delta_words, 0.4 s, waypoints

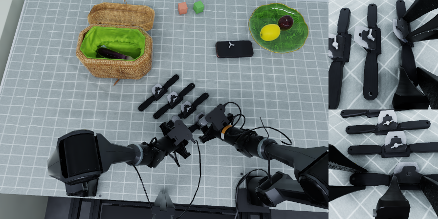R 155 850 221, -40 77 50, 79 1 61, 42. L 78 862 174, 54 73 42, 61 0 -79, 24. Camera 878, 0 95 30, 100 0 0

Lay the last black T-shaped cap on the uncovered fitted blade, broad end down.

R down 4 near 2 tipaway 0 close 4 L right 0 close 23
